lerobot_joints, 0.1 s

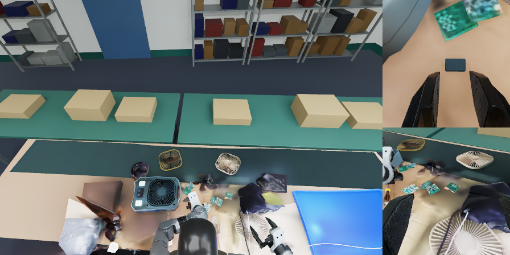R joints 22 -21 -67 -36 32 42 74, 167 -271 197, 87 42 -26, 42 -91 -4, 82. L joints -53 11 -70 20 -90 -10 83, 331 38 10, 63 32 -71, 44 -90 -1, 28. Camera -61 10 1081, 67 3 -74, 2 -100 -2
{"right_j1.pos": 22.4, "right_j2.pos": -20.5, "right_j3.pos": -67.4, "right_j4.pos": -36.3, "right_j5.pos": 31.9, "right_j6.pos": 41.9, "right_j7.pos": 74.2, "right_grip.pos": 100, "left_j1.pos": -52.8, "left_j2.pos": 11.5, "left_j3.pos": -69.7, "left_j4.pos": 20.4, "left_j5.pos": -89.8, "left_j6.pos": -10.0, "left_j7.pos": 83.3, "left_grip.pos": 34}

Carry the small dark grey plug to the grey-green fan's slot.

{"right_j1.pos": 22.4, "right_j2.pos": -20.5, "right_j3.pos": -67.4, "right_j4.pos": -36.3, "right_j5.pos": 31.9, "right_j6.pos": 41.9, "right_j7.pos": 74.2, "right_grip.pos": 100, "left_j1.pos": -52.8, "left_j2.pos": 11.3, "left_j3.pos": -69.7, "left_j4.pos": 20.8, "left_j5.pos": -89.8, "left_j6.pos": -9.9, "left_j7.pos": 83.0, "left_grip.pos": 0}
